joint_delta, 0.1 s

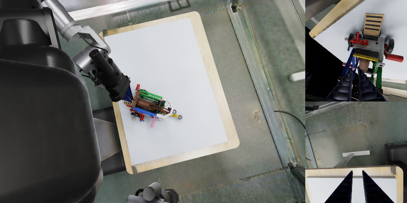R joints -13 -70 49 -138 -26 82 77, 201 -291 153, 18 -21 -96, -97 12 -21, 23. L joints 13 63 -45 -135 23 38 -119, 152 120 144, 23 -48 -85, 53 79 -30, 14. Camera 211 -50 995, 4 16 -99, 97 -24 0

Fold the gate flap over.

R500500500500500500500499 L545447509547430436507499
